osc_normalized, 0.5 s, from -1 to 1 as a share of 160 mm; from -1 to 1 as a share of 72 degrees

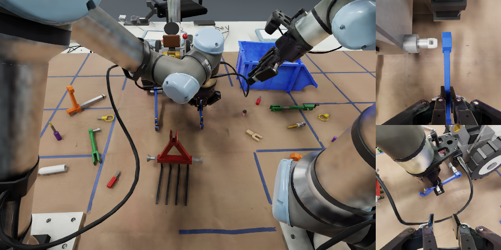R 431 -227 206, 22 54 -81, 93 -37 1, 33. L 490 -85 47, 33 0 -94, -1 -100 0, 9. Camera -127 -1 562, 71 -5 -70, -5 -100 1

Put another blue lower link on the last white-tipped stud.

[0.002, 0.000, 0.002, 0.000, 0.000, 0.000, 0.25, 0.001, 0.025, 0.002, -0.003, 0.007, -0.006, 1.00]
